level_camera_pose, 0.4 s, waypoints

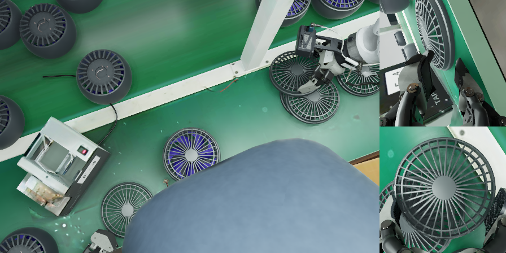R 279 988 307, -60 80 -7, 23 25 94, 113. L -195 1001 -101, 46 47 75, -24 88 -40, 25. Camera 1024, 0 99 17, 100 0 0
R570747327440580493523525594113 L451750225546547575476588460025

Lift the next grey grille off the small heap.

R570744326440580493522525594104 L451750225546547575476588460026
